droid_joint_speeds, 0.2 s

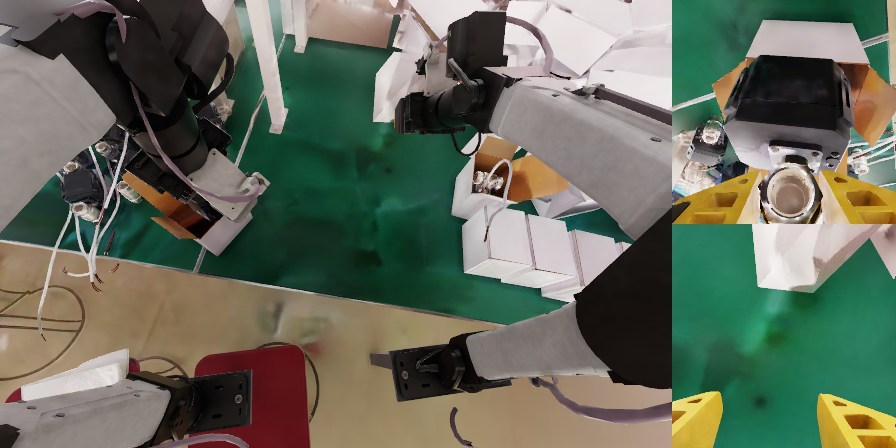R joints 0 95 73 -27 1 0, 450 -228 160, 65 0 -76, 0 -100 -1, 49. L joints -22 90 89 -79 -16 107, 305 158 212, 27 19 -94, -78 61 -10, 28. Camera 55 2 553, 41 -10 -91, -12 -99 5

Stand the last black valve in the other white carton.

[0.00, 0.00, 0.00, 0.00, 0.00, 0.00, 0.48, -0.01, 0.01, 0.02, -0.02, 0.00, -0.02, 1.00]
